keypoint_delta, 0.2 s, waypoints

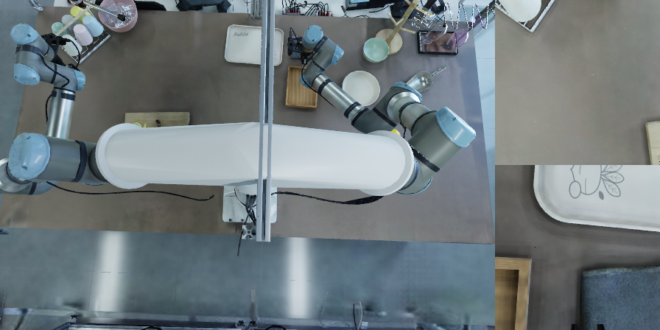R 297 1607 913, 0 98 21, 2 -21 98, 22. L -775 1343 663, -3 100 -2, 99 3 -11, 88. Camera 1632, 0 98 20, 100 -1 0

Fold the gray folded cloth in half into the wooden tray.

R500510501499500496500498504
